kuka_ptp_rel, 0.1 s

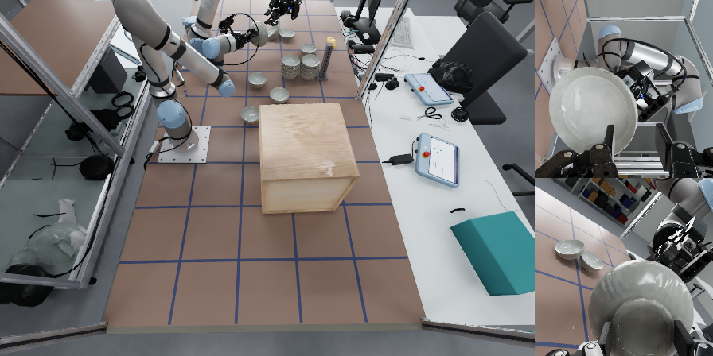R joints 116 -85 139 -217 -64 -52, 368 79 321, 58 77 -26, 68 -29 68, 56. L joints -76 -119 -75 -165 51 89, 440 171 362, -60 -80 -3, -2 -2 100, 39. Camera 415 -1128 997, 2 48 -88, 100 -1 2

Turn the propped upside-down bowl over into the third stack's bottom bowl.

R: PTP_REL {A1 -0.01, A2 0.09, A3 -0.05, A4 -0.05, A5 0.01, A6 0.04}
R: GRIP(16.6)
L: PTP_REL {A1 -0.37, A2 0.74, A3 -1.22, A4 0.47, A5 -0.39, A6 -0.01}
L: GRIP(39.5)
